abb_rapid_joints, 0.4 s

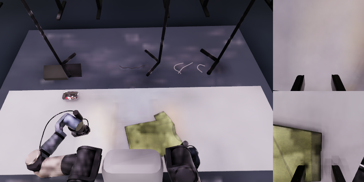R joints 21 -24 -2 -126 -26 81 -1, 84 -309 17, -1 4 -100, -99 -11 1, 37. L joints -8 71 -1 -117 64 85 48, 254 376 139, 0 0 -100, 21 -98 0, 39. Camera -122 -25 1336, 53 1 -85, -1 -100 -1
T_ROB_R: MoveAbsJ [21.0,-23.6,-2.2,-125.6,-25.6,81.0,-1.3], vmax, fine, tool0;
T_ROB_R: g_MoveTo 37.2;
T_ROB_L: MoveAbsJ [-8.2,71.0,-1.4,-117.2,64.2,84.6,48.5], vmax, fine, tool0;
T_ROB_L: g_MoveTo 38.9;

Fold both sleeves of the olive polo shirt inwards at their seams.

T_ROB_R: MoveAbsJ [21.3,-23.6,-2.5,-126.2,-25.8,81.3,-1.2], vmax, fine, tool0;
T_ROB_R: g_MoveTo 38.3;
T_ROB_L: g_MoveTo 39.1;
